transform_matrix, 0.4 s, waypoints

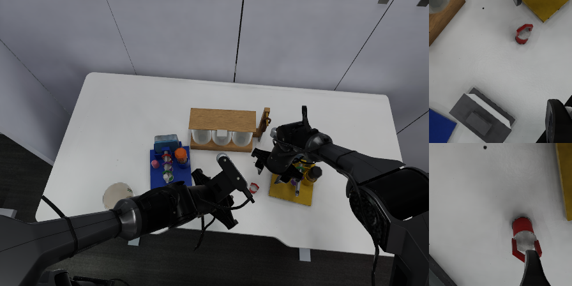R 343 -117 110, -10 6 -99, -45 -90 -1, 47. L 241 9 230, 32 -39 -86, -77 -64 0, 13. Camera 83 24 858, 42 4 -91, 9 -100 0
right matrix: 0.890 -0.445 -0.102 0.343 -0.441 -0.895 0.063 -0.117 -0.119 -0.011 -0.993 0.110; gripper: 0.047
left matrix: 0.549 -0.771 0.322 0.241 -0.666 -0.637 -0.388 0.009 0.504 -0.002 -0.864 0.230; gripper: 0.013

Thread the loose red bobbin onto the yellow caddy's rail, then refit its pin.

right matrix: 0.860 -0.487 -0.150 0.331 -0.479 -0.874 0.089 -0.084 -0.175 -0.005 -0.985 0.095; gripper: 0.048
left matrix: 0.548 -0.773 0.320 0.241 -0.671 -0.634 -0.384 0.012 0.500 -0.004 -0.866 0.231; gripper: 0.006
